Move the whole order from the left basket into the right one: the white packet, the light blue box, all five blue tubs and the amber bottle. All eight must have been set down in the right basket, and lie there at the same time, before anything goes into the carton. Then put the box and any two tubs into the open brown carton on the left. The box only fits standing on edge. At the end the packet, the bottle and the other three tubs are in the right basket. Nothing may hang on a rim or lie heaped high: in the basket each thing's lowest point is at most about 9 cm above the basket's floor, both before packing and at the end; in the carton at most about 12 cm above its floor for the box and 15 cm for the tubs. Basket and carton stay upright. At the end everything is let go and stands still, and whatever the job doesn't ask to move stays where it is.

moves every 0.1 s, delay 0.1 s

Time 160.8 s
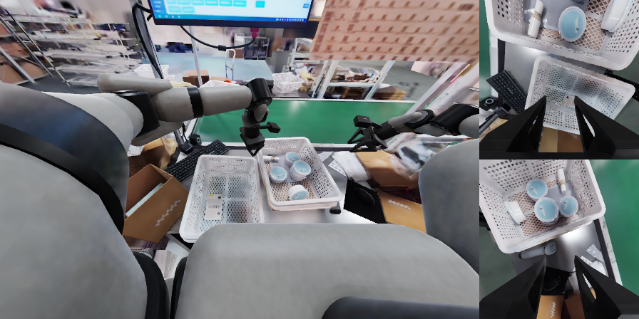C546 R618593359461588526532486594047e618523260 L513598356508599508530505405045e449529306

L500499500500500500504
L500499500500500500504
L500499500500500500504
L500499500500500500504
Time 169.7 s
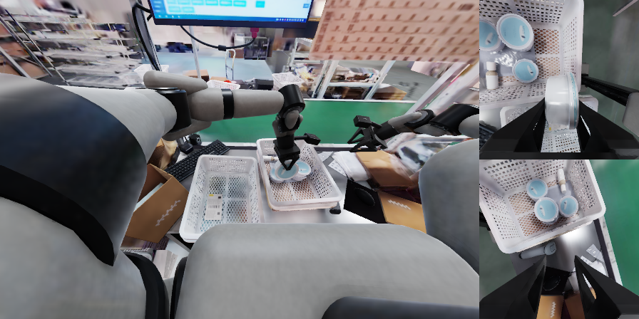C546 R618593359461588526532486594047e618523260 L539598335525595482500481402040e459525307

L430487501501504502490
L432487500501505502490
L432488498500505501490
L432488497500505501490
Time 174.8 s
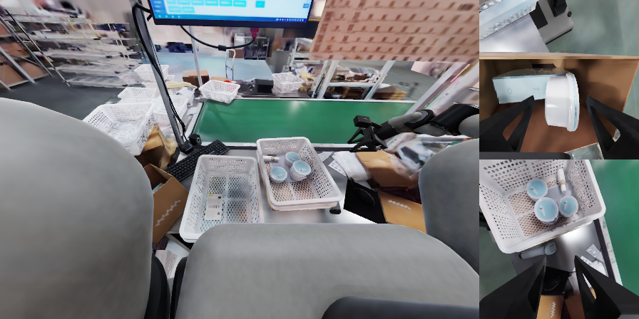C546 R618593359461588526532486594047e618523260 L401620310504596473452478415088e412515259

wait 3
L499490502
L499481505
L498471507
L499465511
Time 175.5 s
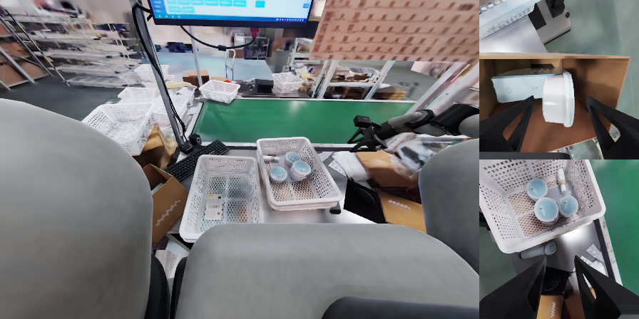C546 R618593359461588526532486594047e618523260 L400615310504596472452477415088e412513258

L500461509
L501460506
L506464506501499500500
L512470508502498500500
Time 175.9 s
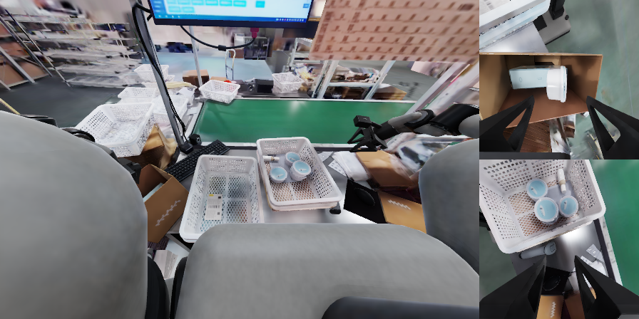C546 R618593359461588526532486594047e618523260 L401601313504596472453477415088e413509254

L530482514502496501500
L543490520503494502500
L556496524504494501500
L562497527505493501500
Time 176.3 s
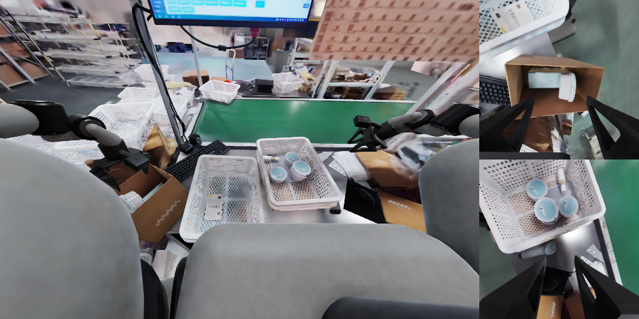C546 R618593359461588526532486594047e618523260 L415597319503597476461479410088e414507253

L565498529505493501500
L565498530505493501500
L565499530505493501500
L566499528505493501500
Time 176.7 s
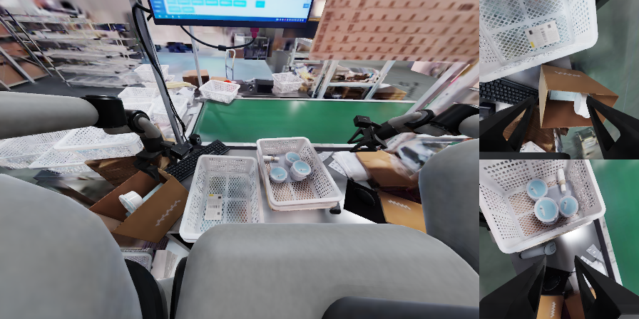C546 R618593359461588526532486594047e618523260 L440597330503598482474484405088e416507260

L567500527505494500500e507511537
L568501527505494500500e509515541
L567505524504494500500
L569510518502495499500
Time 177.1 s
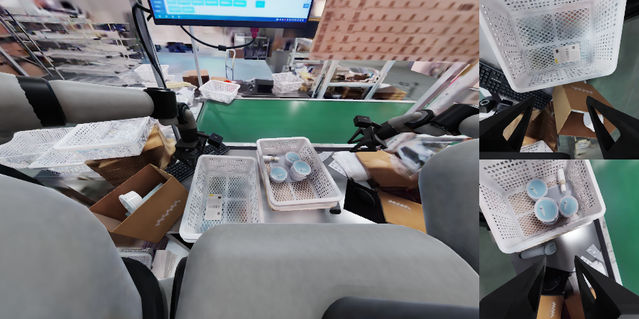C546 R618593359461588526532486594047e618523260 L465597341502599490486490401088e422512276

L571507520504495499500
L570505522505495499500
L568508519504495499500
L568510518504495498500
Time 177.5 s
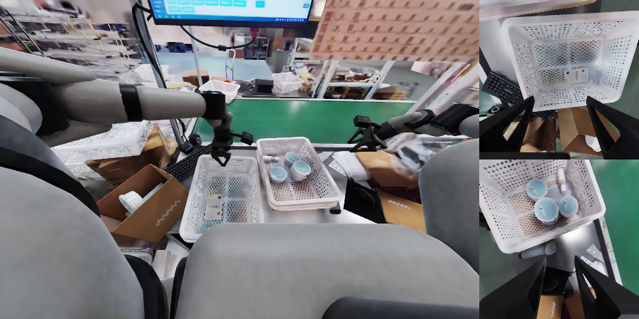C546 R618593359461588526532486594047e618523260 L491600350503600497494497400088e434520293

L570510516503496498500
L570511515503497498500
L570511515504497498500
L570511514504496498500
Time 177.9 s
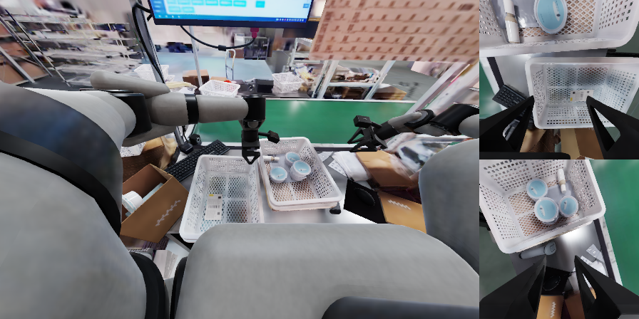C546 R618593359461588526532486594047e618523260 L518604356505600502501502400088e453530306

L563519512504497498500
L558526510503498498500
L543538506501498499500
L532544505501498499500
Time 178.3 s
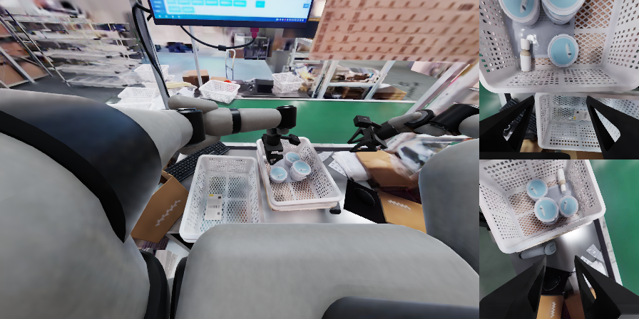C546 R618593359461588526532486594047e618523260 L539615362505600507506507400088e472541311

L520544501
L510541498
L504529499
L502521499
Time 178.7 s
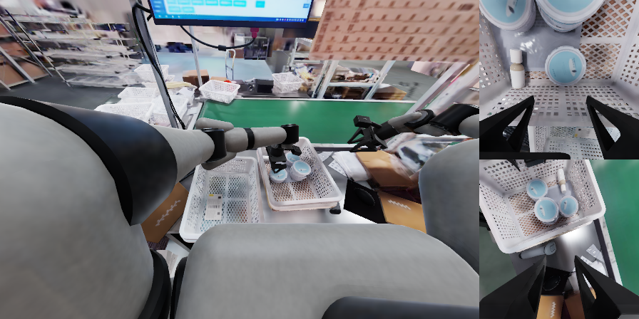C546 R618593359461588526532486594047e618523260 L543631362506600507507507400088e480550310

L503509500
L503502500
hold
hold
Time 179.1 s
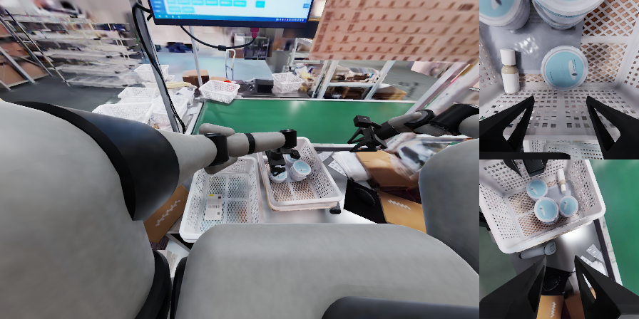C546 R618593359461588526532486594047e618523260 L544633362506600507507507400088e481552310

hold
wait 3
L501509498501499499500
L503519497
L505526495
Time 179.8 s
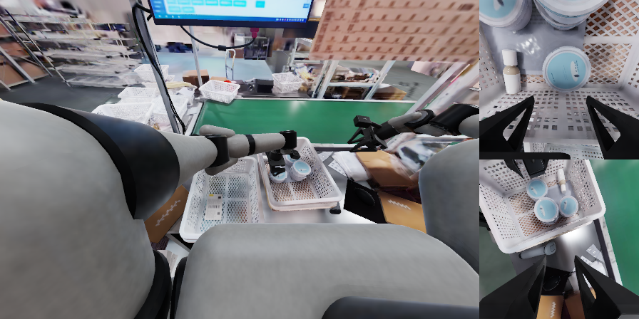C546 R618593359461588526532486594047e618523260 L544637362507599509507508401088e482554309

L506526497
L508520498
L508516499
L505507500
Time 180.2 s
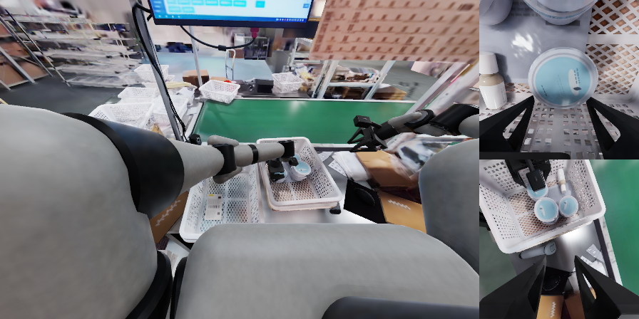C546 R618593359461588526532486594047e618523260 L546646362507599509507508401088e486559307

L503501499
L501498500
L501498500
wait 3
L500499500500500500494
L500499500500500500494
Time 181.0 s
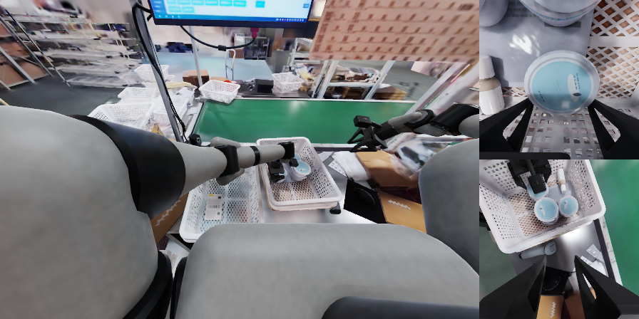C546 R618593359461588526532486594047e618523260 L546647362507599508507508401087e487559307

L500499500500500500488
L500499500500500500488
L500499500500500500494
L500499500500500500494
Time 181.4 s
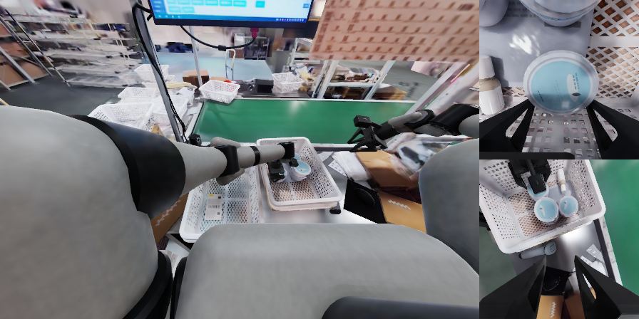C546 R618593359461588526532486594047e618523260 L546647362507599508507508401084e487559307

L500499500500500500494
L500499501500500500504
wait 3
L501489500
L500479501
L499459501501500500500
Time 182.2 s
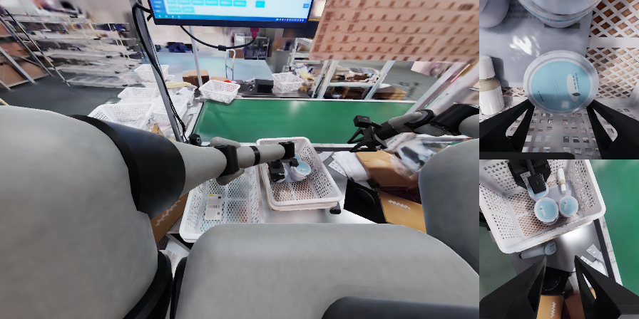C546 R618593359461588526532486594047e618523260 L547644362508599508508508401084e485557308

L498443502
L496433502
L493431501
L481439499500497501500
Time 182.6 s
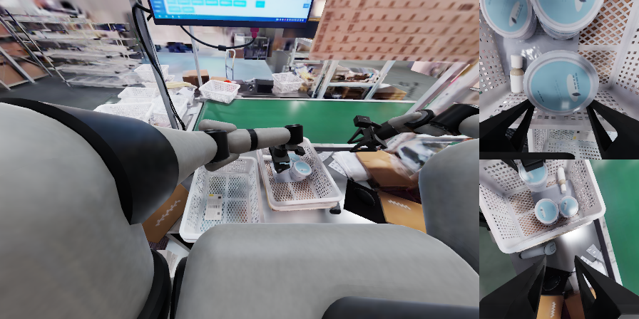C546 R618593359461588526532486594047e618523260 L547620361508599509507508401084e478547310

L470447497500494501500
L451462492498491501500
L439470490498489501500
L430478489498487501500
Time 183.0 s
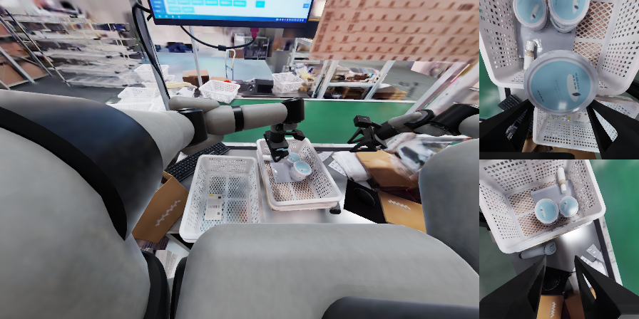C546 R618593359461588526532486594047e618523260 L532603358507599508517507402084e464538310

L428481489499486501500
L428483488499486501500e446487480
L428487485498486502500e449479476
L427488484498485502500
